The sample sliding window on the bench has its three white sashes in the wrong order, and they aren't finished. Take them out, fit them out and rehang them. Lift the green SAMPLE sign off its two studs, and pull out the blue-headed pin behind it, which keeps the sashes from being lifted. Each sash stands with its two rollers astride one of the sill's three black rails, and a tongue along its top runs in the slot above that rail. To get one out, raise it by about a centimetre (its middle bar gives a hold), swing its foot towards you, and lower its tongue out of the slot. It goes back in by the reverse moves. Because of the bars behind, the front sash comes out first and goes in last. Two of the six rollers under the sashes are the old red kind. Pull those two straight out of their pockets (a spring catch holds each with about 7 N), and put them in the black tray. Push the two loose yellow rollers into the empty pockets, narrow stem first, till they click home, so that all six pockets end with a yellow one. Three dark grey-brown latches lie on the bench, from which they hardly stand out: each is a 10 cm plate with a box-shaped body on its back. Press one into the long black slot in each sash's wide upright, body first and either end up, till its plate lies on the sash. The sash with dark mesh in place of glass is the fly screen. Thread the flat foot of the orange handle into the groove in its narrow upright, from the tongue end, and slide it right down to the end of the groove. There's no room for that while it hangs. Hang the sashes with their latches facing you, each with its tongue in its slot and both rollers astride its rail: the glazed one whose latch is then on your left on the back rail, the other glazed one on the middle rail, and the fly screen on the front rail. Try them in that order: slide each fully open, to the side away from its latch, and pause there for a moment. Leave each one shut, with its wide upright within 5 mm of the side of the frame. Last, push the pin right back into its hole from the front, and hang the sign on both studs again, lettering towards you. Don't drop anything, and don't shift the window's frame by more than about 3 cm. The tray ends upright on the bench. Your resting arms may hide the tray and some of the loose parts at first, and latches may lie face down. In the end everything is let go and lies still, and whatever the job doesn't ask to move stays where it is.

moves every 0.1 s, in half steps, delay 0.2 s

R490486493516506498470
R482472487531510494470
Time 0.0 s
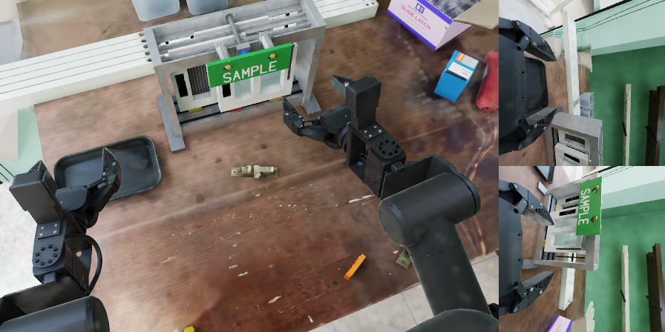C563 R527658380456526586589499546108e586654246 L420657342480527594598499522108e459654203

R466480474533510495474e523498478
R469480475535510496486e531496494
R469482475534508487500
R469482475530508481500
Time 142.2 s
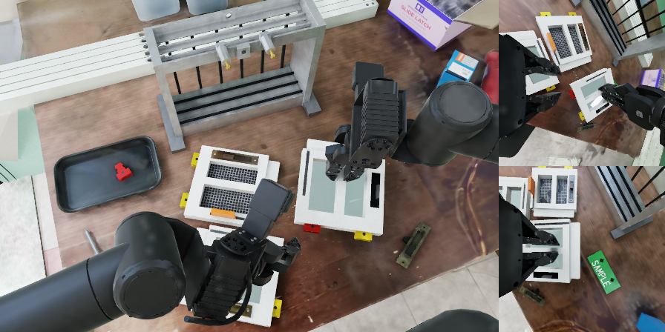C563 R546678336499600509599503485016e622604295 L515676305537581545584491447045e418612244

R521568483488502497490 L537516490487480510500e557534530
R510548487492500499490 L537518490487480510500
R502532486 L538514493485478509500
R497520488 L536512492488482508500
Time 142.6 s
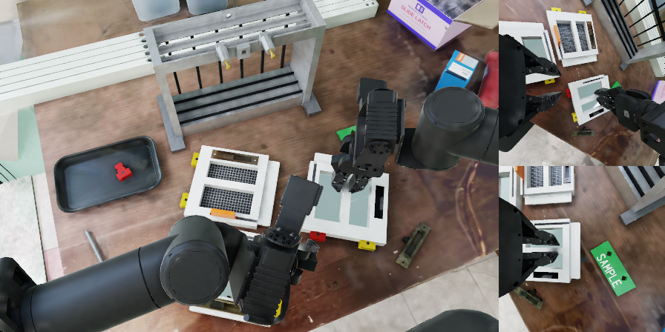C563 R550689335499600502598501481016e622604295 L521678304524587543592494461045e428617251

R499514488 L522510495494490504500
R499510488 L516510494494492504500e519488522
R499508488e499488506 L513510495493490506500e521480527
R499508488e499486506 L514506498495492506500
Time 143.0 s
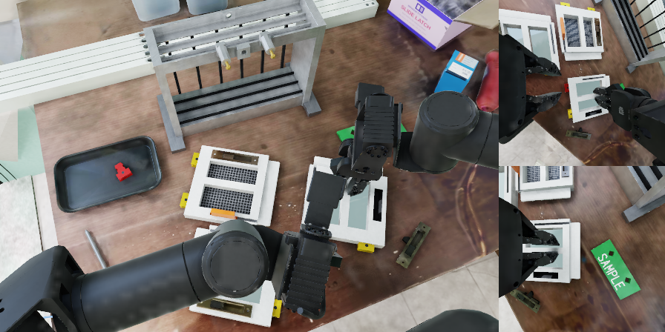C563 R550692335500600501598501481016e621605295 L526680304516591539595496470045e437621255

R502506490 L512506499496492505500
R503504493 L514506498494492504500
R503504493 L515508496494492504500e521476527
R502502496 L513508495494492504500e517466530
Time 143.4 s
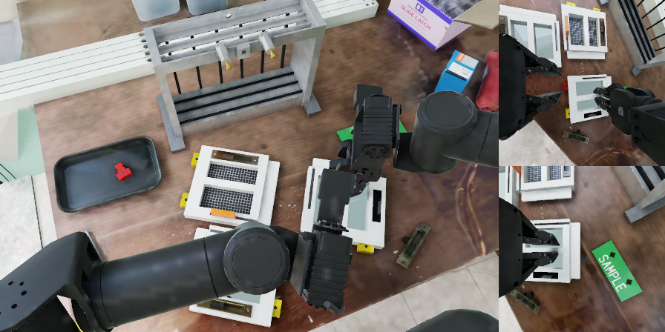C563 R550692334499600501598501482016e621603296 L529681303510593536598498478045e441618259

L502502501498496504500
hold
hold
hold
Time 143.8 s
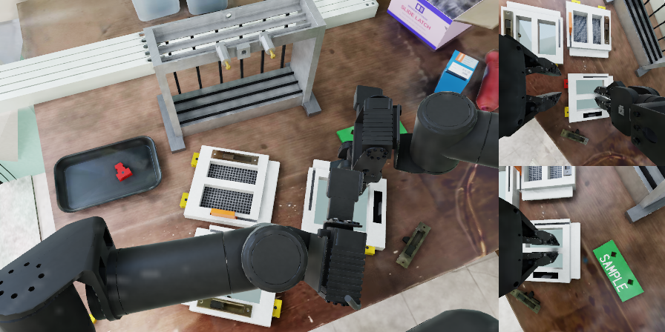C563 R550693334499600500598501482016e621603296 L531682302507594533598499482045e445615263

L499520506
L502536514501500503500
L502544516
L505544513e516498507
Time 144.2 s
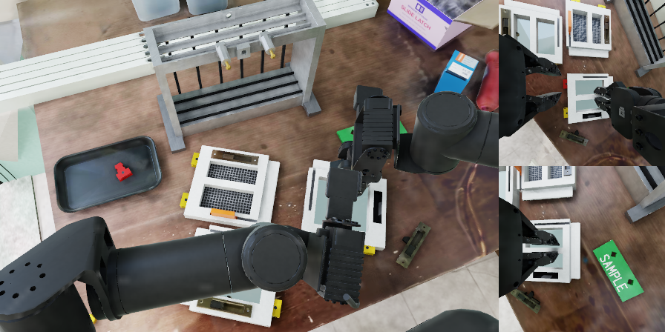C563 R550693334499600500598501482016e621603296 L531684304507594534598499482045e445615263

L502538510e512494508
L500526511
L499512506502498501460
L499504502500498500460
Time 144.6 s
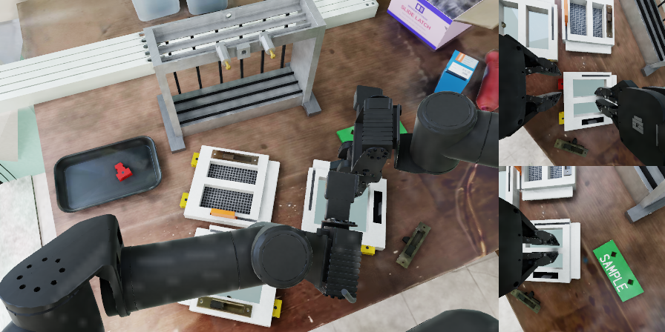C563 R550693334499600500598501482016e621603296 L532691306506594534598500482045e448615264

L501502498500500500464
L499502497500500500471
L499502497500500500471
L501502498500500500471
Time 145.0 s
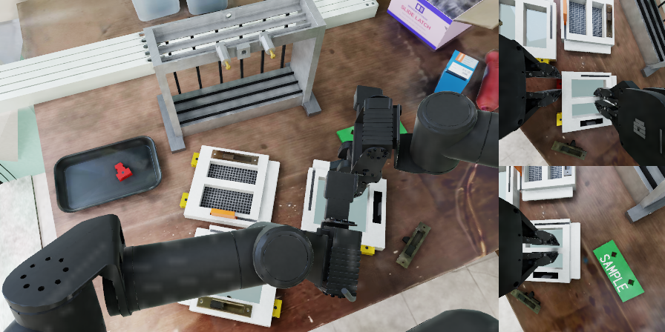C563 R550693334499600500598501482016e621603296 L532693307506594534599500483029e448615264

L497502483
L495502467
L494498456
R503500503 L493494457
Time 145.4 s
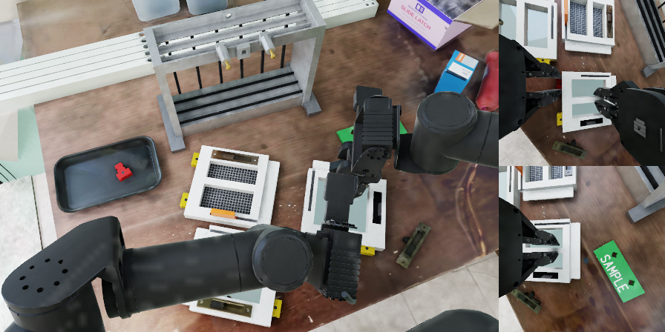C563 R550693333499600499598501482016e621603296 L532692305506594535599500483029e447616263

L484450477500498500490e474474504
L475410491500496500490e467450514
L456420520503490499490
L442454531503484499490
